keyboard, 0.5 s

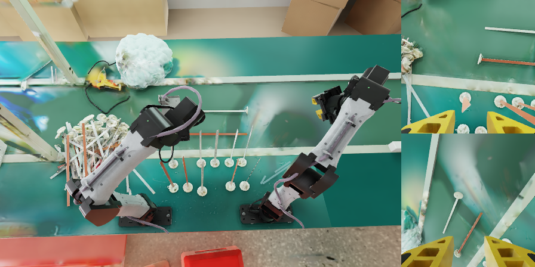R 388 674 478, -14 83 53, 37 54 -75, 25. L -96 671 396, -9 80 59, 99 4 9, 26. Camera 980, -1 87 49, 100 1 0

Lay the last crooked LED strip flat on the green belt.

L> a1 f16 w4 k2 q1 j2
